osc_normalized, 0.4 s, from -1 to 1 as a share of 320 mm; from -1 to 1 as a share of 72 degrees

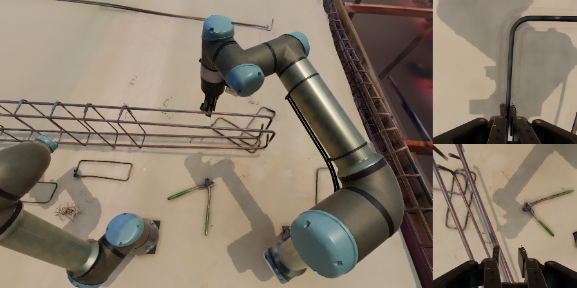R 377 57 431, 1 9 -100, -94 34 2, 28. L 218 913 45, 0 14 -99, -100 0 0, 6. Camera -108 21 1030, 50 1 -86, 4 -100 1

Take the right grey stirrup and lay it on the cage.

[0.000, 0.000, 0.000, 0.000, 0.000, 0.000, 0.36, -0.002, -0.001, 0.001, 0.003, 0.002, 0.002, 1.00]
